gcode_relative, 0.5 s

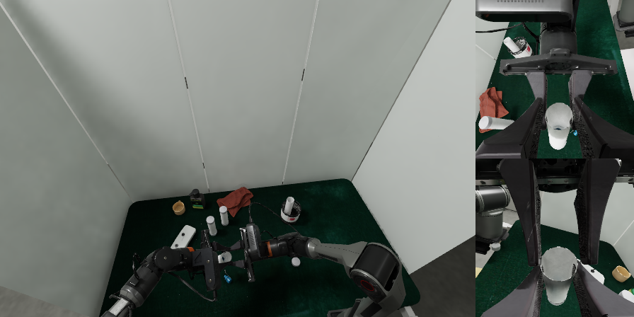R 194 74 233, -1 98 -21, 95 8 31, 31. L 185 71 271, 26 -75 -61, -95 -9 -30, 33. Camera -80 37 975, 70 -4 -71, -8 -100 -3

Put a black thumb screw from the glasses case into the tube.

T1 G91 G1 X0.0 Y0.0 Z0.0 A0.0 B0.0 C0.0 S0.0
T2 G91 G1 X15.8 Y33.2 Z13.8 A2.2 B0.0 C4.6 S34.4
